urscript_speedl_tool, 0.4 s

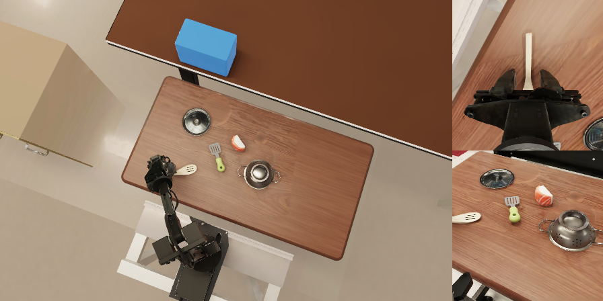R -191 1036 136, 0 100 0, -25 0 97, 29. Camera 1076, 0 98 20, 100 0 0

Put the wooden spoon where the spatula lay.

speedl(in_tool([0.000, 0.001, 0.055, 0.00, 0.00, 0.00]), a=5)
rq_move(116)
